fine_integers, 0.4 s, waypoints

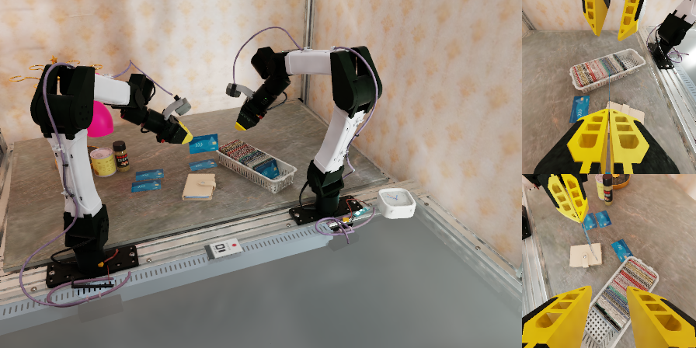R 265 -146 177, 26 59 -76, 89 -45 -4, 45. L 271 9 154, -6 -82 -56, -100 5 2, 1. Camera -795 183 694, 79 -29 -53, -35 -94 0
26532,-14564,17664,-22452,-13691,-7968,4483,27126,947,15444,15883,-16586,8158,51

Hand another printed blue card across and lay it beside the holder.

25830,-11254,17987,-18663,-16051,-6687,4364,26671,1024,14050,16016,-16120,7231,0
